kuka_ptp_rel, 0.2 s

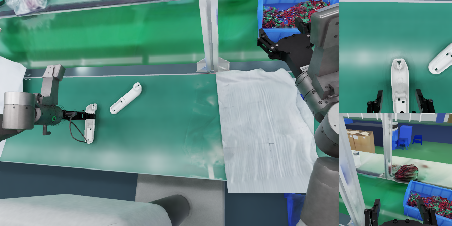R joints -14 29 28 -126 27 40 25, 470 -332 252, 93 27 -24, 28 -96 1, 70. L joints -31 69 50 -130 -138 33 80, 314 255 52, 23 0 -97, 4 -100 1, 61. Camera 138 -206 697, 28 23 -93, 8 -97 -21

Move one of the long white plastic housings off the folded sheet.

L: PTP_REL {A1 -1.35, A2 -0.42, A3 3.87, A4 1.10, A5 2.31, A6 -1.45, A7 -2.03}
L: GRIP(56.2)
